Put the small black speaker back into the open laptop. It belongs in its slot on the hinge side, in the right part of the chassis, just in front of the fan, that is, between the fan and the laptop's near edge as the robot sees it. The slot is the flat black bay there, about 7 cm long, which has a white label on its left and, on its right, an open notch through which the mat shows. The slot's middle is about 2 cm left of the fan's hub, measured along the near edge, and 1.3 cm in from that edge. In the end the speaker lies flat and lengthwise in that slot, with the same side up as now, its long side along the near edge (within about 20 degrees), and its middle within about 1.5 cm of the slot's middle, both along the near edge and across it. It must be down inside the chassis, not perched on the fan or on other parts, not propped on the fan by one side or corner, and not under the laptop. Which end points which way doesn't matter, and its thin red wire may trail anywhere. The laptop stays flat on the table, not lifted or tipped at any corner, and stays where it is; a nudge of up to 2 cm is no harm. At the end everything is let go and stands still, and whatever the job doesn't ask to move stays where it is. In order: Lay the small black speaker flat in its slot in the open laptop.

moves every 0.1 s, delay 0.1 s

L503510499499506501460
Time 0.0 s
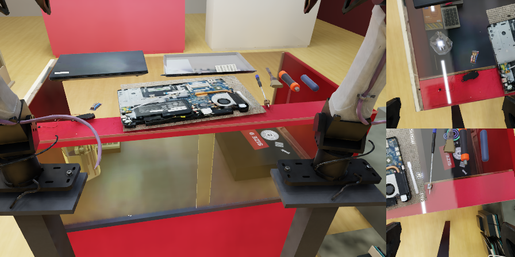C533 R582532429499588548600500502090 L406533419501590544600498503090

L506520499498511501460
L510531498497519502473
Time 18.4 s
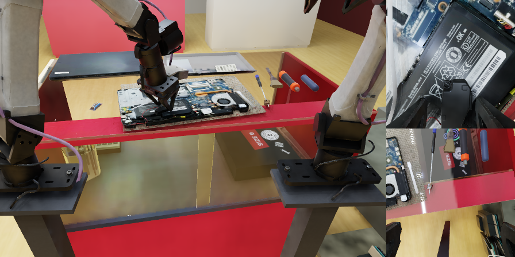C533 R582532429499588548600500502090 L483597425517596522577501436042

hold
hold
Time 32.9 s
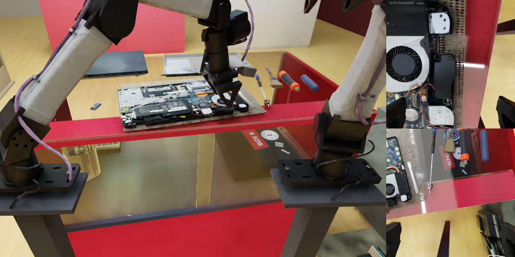C533 R582532429499588548600500502090 L524588426521598505529499404084

L483465498
L489482498
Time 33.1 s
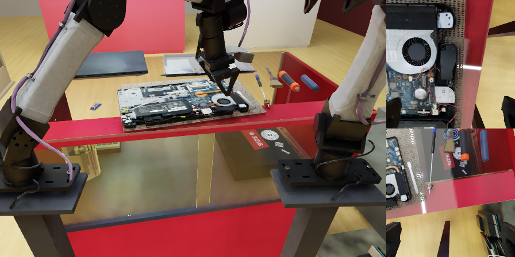C533 R582532429499588548600500502090 L522579426523597507530500405089

L491490498
L493489500
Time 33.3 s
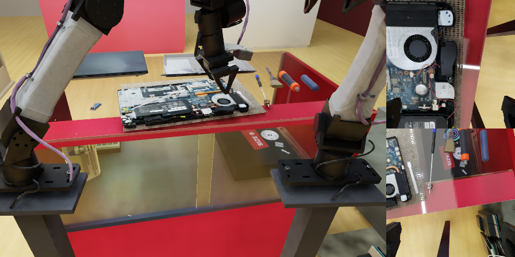C533 R582532429499588548600500502090 L521579425522597507530500405089

L494489500
L494488501
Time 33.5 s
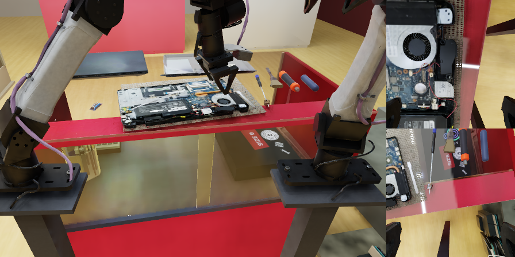C533 R582532429499588548600500502090 L521579425521597506530500405089

L494488501
L494488501
L494488501
L494488501
L494488501
L495488501
L496488501
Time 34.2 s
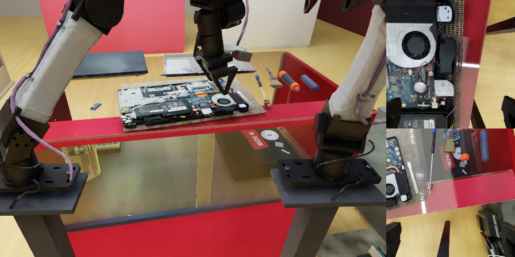C533 R582532429499588548600500502090 L520580425521598506530499405089

L496487501
L496487502
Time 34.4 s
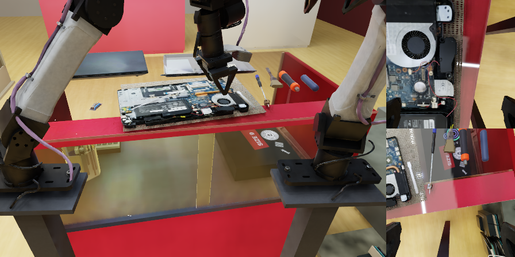C533 R582532429499588548600500502090 L520580425521598506530499405089

L497487502
L497487502
L497487502
L497486502
L497487502
L497487502
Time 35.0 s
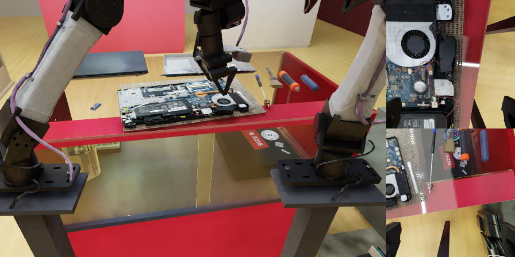C533 R582532429499588548600500502090 L520580425520598506530499405089

L498487501
L498487501
L498487501
L498487501
L498487501
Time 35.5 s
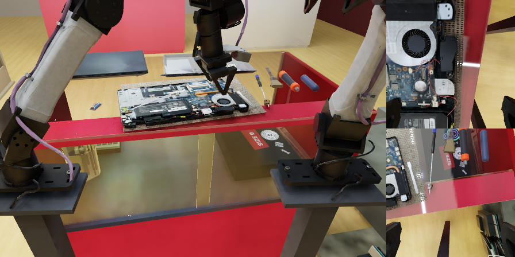C533 R582532429499588548600500502090 L520580425520598506530499405089

L499488501
L499493501
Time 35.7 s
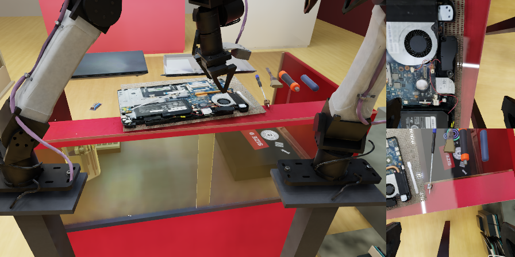C533 R582532429499588548600500502090 L520578425522597507530500405089

hold
hold
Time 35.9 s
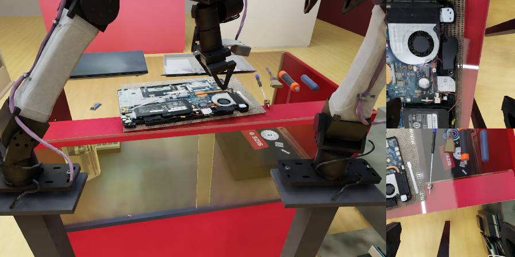C533 R582532429499588548600500502090 L519576425522597507530500405089

hold
hold
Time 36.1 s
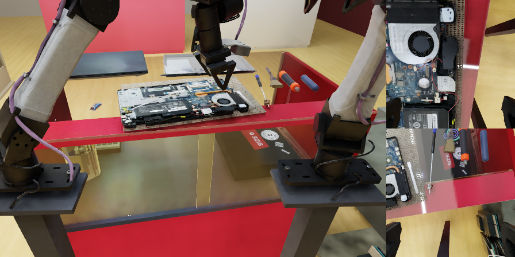C533 R582532429499588548600500502090 L519576425522597507530500404089

hold
hold
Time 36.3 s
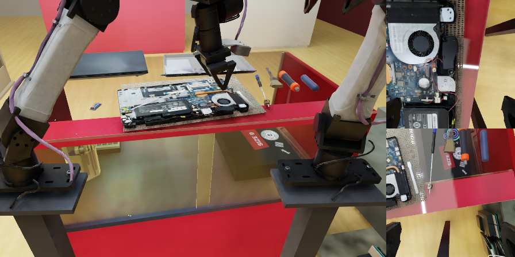C533 R582532429499588548600500502090 L519576425522597507530500404089

done
